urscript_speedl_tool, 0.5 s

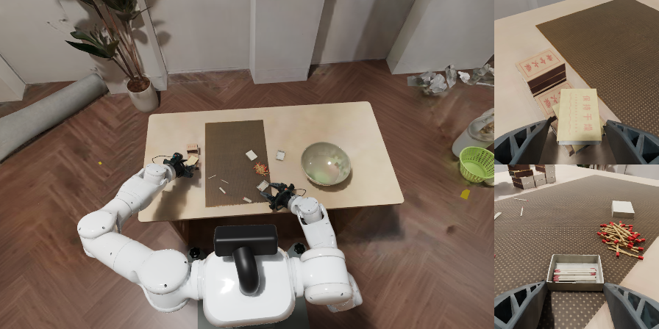R 80 1253 573, -63 47 61, 69 0 72, 49. L -277 1199 674, 37 67 64, 87 0 -50, 47. Camera 1262, 0 87 49, 100 1 0

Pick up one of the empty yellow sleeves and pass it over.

speedl(in_tool([0.000, 0.000, 0.000, 0.00, 0.00, 0.00]), a=5) # right
rq_move(114) # right
speedl(in_tool([0.000, 0.001, 0.014, -0.01, 0.02, 0.01]), a=5) # left
rq_move(129) # left
